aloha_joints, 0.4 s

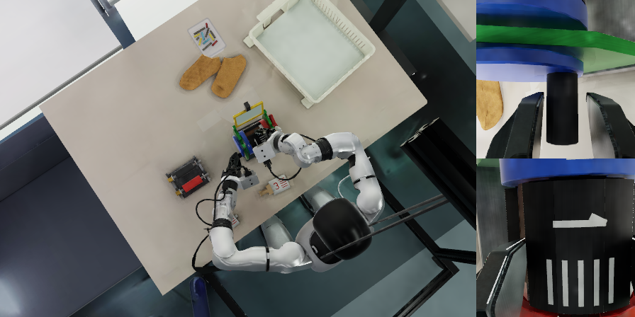R joints -81 -32 55 -9 1 73 52, 353 5 117, 48 33 -81, 87 -8 49, 50. L joints -84 72 -108 -2 -15 -12 12, 350 97 69, 63 -64 -45, -54 6 -84, 24. Camera 188 191 1474, 11 -7 -99, -55 -84 0
[-1.467, 1.265, -1.889, -0.042, -0.270, -0.213, 0.201, 0.29, -1.416, -0.559, 0.959, -0.159, 0.015, 1.280, 0.910, 0.61]

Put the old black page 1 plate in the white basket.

[-1.486, 1.498, -1.916, -0.173, -0.253, -0.281, 0.159, 0.45, -1.639, -0.426, 1.154, -0.032, 0.012, 1.499, 0.990, 0.48]
